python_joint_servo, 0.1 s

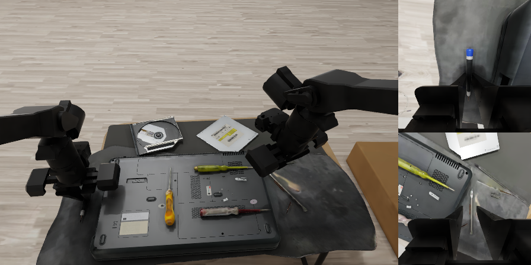R joints 21 102 75 -50 -1 -2, 345 -178 77, 19 8 -98, 39 -92 0, 26. L joints -5 114 77 -52 1 -2, 362 275 16, 2 -1 -100, -6 -100 1, 8. Camera -42 64 583, 71 -11 -70, -15 -99 0
right.servo_j([0.358, 1.786, 1.302, -0.879, -0.011, -0.035])
right.gripper.move(0.026)
left.servo_j([-0.094, 1.995, 1.345, -0.902, 0.011, -0.029])
left.gripper.move(0.008)

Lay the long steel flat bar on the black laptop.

right.servo_j([0.301, 1.781, 1.288, -0.874, -0.021, -0.117])
right.gripper.move(0.028)
left.servo_j([-0.092, 1.994, 1.345, -0.901, 0.014, -0.029])
left.gripper.move(0.000)
